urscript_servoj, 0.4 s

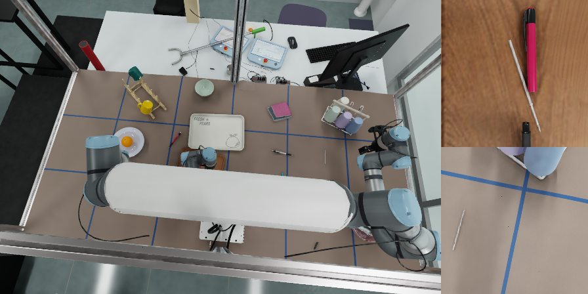R joints 89 -103 105 -88 132 -7, 413 -815 236, 4 -5 -100, 19 -98 5, 87. L joints -18 -122 -99 -93 -102 -160, 295 98 26, 0 0 -100, 99 -13 0, 9. Camera -146 8 1650, 35 2 -94, 8 -100 1
servoj([1.5507, -1.7924, 1.8357, -1.5281, 2.2984, -0.1175]) # right
rq_move(0) # right
servoj([-0.3103, -2.1242, -1.7357, -1.6291, -1.7750, -2.8011]) # left
rq_move(229) # left

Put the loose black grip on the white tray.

servoj([-0.3490, -2.1189, -1.7833, -1.5815, -1.8017, -2.6494]) # left
rq_move(254) # left
